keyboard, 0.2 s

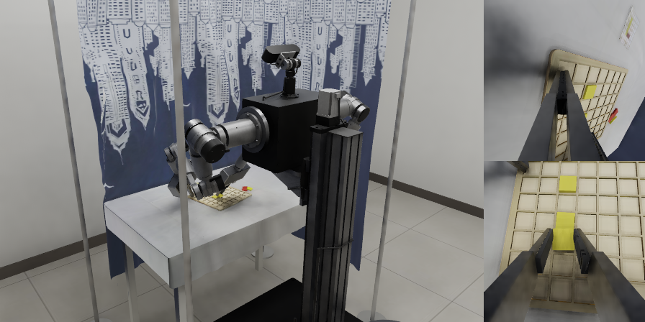R -102 820 1810, -47 83 31, 61 5 79, 23. L -235 835 1827, 23 83 50, 36 -55 75, 0. Camera 856, 0 34 94, 100 0 0

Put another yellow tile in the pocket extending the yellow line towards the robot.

R> d1 f9 e2 l2 x12
